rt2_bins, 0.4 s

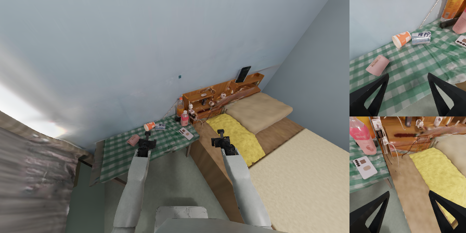R 596 -299 185, 78 -8 -62, 2 -99 16, 89. L 586 288 168, 77 10 -63, 0 -99 -15, 89. Base. Camera 158 60 915, 69 1 -72, 1 -100 0

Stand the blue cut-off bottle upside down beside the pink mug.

0 128 128 128 128 128 128 2 128 128 128 128 128 128 3 144 128 120
